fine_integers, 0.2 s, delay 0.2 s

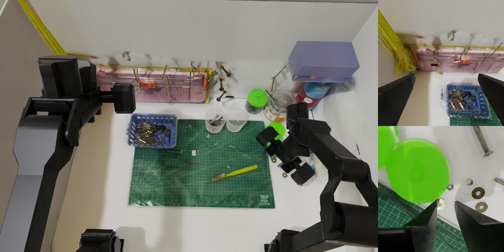R 275 -263 14, 1 0 -100, -78 -62 -1, 23. L 352 233 291, 77 2 -64, 2 -100 0, 86. Camera 24 14 790, 43 1 -90, 3 -100 0
27532,-26299,1382,-28215,13675,-76,2276,35240,23316,29063,-28380,-345,-13246,8600

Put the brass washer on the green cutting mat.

27707,-25988,2414,-28341,13699,118,2180,35245,23294,29088,-28379,-335,-13256,8600
